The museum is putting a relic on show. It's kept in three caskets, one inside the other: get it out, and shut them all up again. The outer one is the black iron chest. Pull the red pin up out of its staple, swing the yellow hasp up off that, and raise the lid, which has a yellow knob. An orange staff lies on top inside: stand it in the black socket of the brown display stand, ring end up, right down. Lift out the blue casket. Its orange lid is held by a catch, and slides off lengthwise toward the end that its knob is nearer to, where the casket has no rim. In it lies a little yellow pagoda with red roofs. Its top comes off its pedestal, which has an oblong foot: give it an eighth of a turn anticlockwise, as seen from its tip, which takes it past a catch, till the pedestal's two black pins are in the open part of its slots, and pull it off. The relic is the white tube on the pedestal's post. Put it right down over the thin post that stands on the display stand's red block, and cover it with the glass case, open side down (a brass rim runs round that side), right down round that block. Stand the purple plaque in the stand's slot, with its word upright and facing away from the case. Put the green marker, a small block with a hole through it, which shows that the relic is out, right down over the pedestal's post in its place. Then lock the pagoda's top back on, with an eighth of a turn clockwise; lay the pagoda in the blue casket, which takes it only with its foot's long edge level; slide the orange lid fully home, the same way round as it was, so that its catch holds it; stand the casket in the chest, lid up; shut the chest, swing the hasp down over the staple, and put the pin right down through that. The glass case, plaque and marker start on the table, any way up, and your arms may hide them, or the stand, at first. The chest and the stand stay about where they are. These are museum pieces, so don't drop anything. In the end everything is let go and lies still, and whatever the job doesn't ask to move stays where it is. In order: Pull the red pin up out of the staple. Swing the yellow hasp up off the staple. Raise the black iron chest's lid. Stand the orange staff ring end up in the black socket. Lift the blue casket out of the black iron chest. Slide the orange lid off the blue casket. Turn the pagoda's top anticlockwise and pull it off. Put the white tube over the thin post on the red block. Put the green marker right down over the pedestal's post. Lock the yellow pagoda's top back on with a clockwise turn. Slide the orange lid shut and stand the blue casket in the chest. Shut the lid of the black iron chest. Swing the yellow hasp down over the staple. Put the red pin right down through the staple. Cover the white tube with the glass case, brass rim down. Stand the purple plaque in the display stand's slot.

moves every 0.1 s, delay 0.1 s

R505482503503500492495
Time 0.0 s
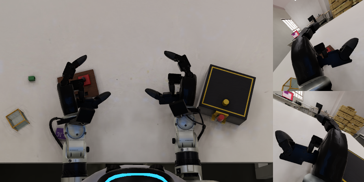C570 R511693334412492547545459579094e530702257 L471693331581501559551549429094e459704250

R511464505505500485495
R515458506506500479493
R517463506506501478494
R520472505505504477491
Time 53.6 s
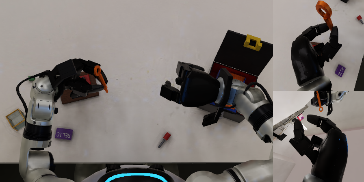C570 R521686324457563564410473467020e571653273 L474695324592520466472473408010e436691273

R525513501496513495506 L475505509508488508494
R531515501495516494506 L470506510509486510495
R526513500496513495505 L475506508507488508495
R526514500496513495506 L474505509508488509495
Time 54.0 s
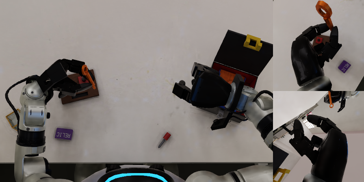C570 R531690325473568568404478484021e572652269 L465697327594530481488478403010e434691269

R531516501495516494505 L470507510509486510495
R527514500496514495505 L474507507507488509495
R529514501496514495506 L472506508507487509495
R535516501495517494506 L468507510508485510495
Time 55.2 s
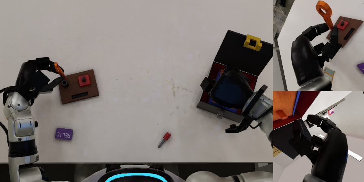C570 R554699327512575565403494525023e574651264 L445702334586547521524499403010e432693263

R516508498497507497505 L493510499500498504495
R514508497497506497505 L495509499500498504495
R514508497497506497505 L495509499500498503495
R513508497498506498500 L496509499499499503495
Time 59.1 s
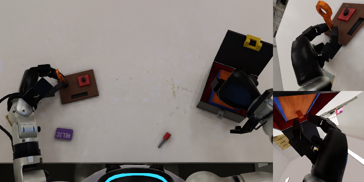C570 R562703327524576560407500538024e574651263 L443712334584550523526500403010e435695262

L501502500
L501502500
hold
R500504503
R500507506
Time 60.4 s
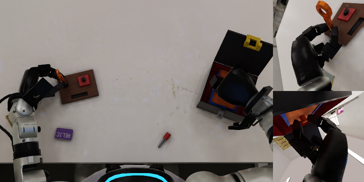C570 R563707331524576560408499538024e573655267 L443712334584550523526501403010e435695262

R499501501500499500474
R498501501500499500485
R498501501500499500492
R499500501500499500492
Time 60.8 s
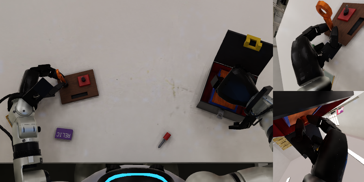C570 R563708331524576560408499538013e573656268 L443712334584550523526501403010e435695262

R499500500500499500492
hold
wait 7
R499494500 L501502500499500500519
R499488500 L501502500499500500519
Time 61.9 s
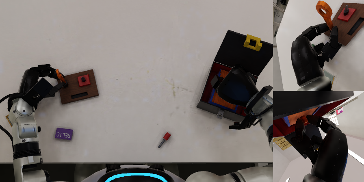C570 R563708331524576560407499537013e573655268 L443712334583550523526501403010e434695262

R500478500 L492492498499500500512
R500470501 L484483495499500500509
R500465502 L486472494499501500512
R498464502 L494463495501502499511
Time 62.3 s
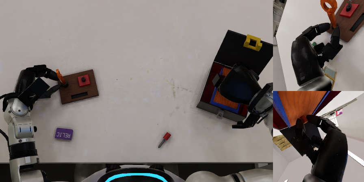C570 R563701330524577559407502536013e573652266 L439711333582553522526499404016e433693261

R499469503 L506461496501503498516
R499474503 L512461497500504499514
R499478501 L515460497500504500517
R498478498 L515461496500504500515
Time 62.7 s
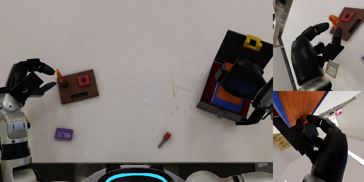C570 R562693330524577559407502536013e573648263 L440699332581556520524500403025e429690262

R488479496502502501492 L519464494499505500522
R478479495502502502492 L521467492498506501519
R467484497503502502492 L521473491498506501527
R461489500504503502492 L520478490498505501523
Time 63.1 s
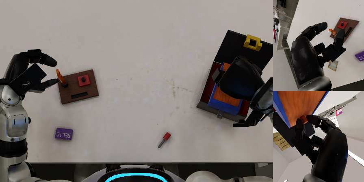C570 R558688327525578557407503537013e573645260 L445687331579559516520500402040e426686265

R459491503504503501492 L518481491499505500518
R458494503503504502492 L519485489499505501528
R458496502503504502492 L520489488499505501525
R458497502504504502492 L521491487499505501519
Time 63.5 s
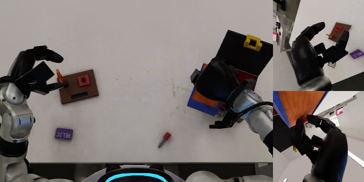C570 R544688326526578557408503539013e573646261 L450681328578562513516500401061e425683268

R474496502503503501492 L514494491499504500513
R475498502503503501492 L513500489499504500524
R472501502503504500492 L515505487499504501522
R462503501504503501492 L519508485499505501517
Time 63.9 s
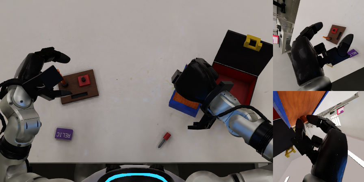C570 R532689326527578556409501542013e572650267 L456680325577564510512500401077e425682268

R464505501503504500492 L516513487499504500512
R465507501503505500492 L512517489500503500509
R465507501504505501492 L509518491501502500507
R466508501504505501492 L508517493502502501506
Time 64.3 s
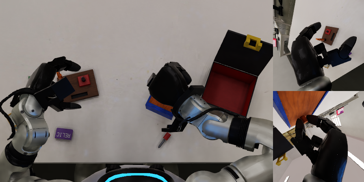C570 R518694325528578555410502544013e567658279 L461685320577564504507498400087e426686266

R467509502504505501492 L507516493502501501505
R471509504503505501492 L507516493502501501505
R482505504503504501492 L505510496502501501505
R486504503503504501492 L502503499502500501505
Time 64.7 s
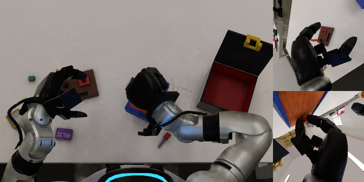C570 R505699324530578555411502546013e558668287 L464692317577564503506498400088e428689261

R486504502503503501492 L500499501502500501505
R483505501503501502492
R488503503503502501492
R490502502503502501492
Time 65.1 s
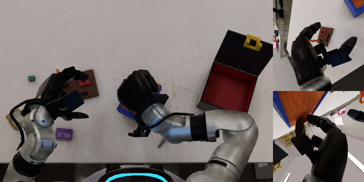C570 R500702324532577555413502548013e552672290 L465692317576564504505500400088e428690260

R491500502503501502492
R492499502503501502492
R491499502502501502492
R490499501502501502492
